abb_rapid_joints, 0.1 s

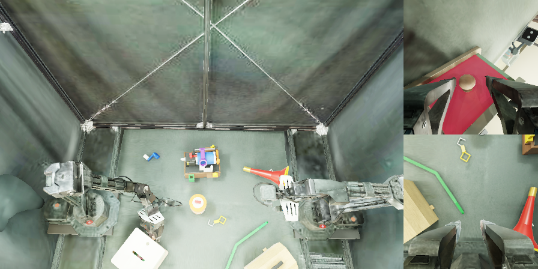R joints -1 -39 35 1 77 -1, -1 -255 238, 0 29 -96, 100 1 0, 26. L joints 13 2 55 -66 54 19, -103 198 62, -72 -20 -66, -42 -63 65, 40. Camera -229 12 1245, 45 0 -89, 2 -100 1
T_ROB_R: MoveAbsJ [-0.6,-39.4,35.4,0.6,77.1,-0.5], vmax, fine, tool0;
T_ROB_R: g_MoveTo 25.8;
T_ROB_L: MoveAbsJ [13.2,1.6,54.6,-66.1,54.4,18.6], vmax, fine, tool0;
T_ROB_L: g_MoveTo 39.9;

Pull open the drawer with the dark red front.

T_ROB_R: g_MoveTo 26.5;
T_ROB_L: MoveAbsJ [12.8,2.4,54.7,-66.3,54.2,18.8], vmax, fine, tool0;
T_ROB_L: g_MoveTo 39.7;
